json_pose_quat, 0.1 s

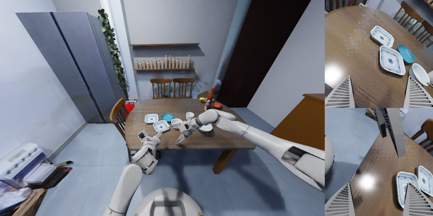R 527 -50 111, 22 62 -76, 78 35 51, 119. L 512 94 111, 80 -3 -59, 35 -78 51, 119. Base. Camera 51 27 689, 83 0 -56, -1 -100 -2
{"right": {"position": [0.527, -0.050, 0.111], "rotation": [0.056, -0.453, -0.820, -0.345], "gripper": 0.119}, "left": {"position": [0.512, 0.094, 0.111], "rotation": [0.160, 0.845, 0.288, 0.420], "gripper": 0.119}, "base": [0.000, 0.000, 0.000]}

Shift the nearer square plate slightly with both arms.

{"left": {"rotation": [0.161, 0.845, 0.288, 0.420]}, "base": [0.010, 0.000, 0.000]}
